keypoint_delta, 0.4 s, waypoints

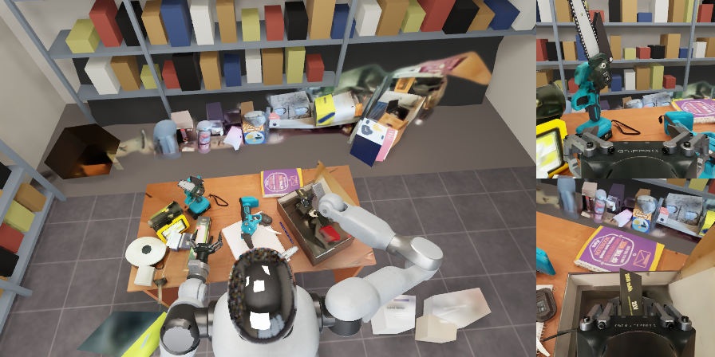R 164 1233 727, -23 77 60, 90 -6 42, 35. L -278 1216 548, 5 25 97, 100 0 -5, 102. Camera 1393, -1 83 56, 100 1 0

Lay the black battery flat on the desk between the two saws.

R356498500510497499444501475
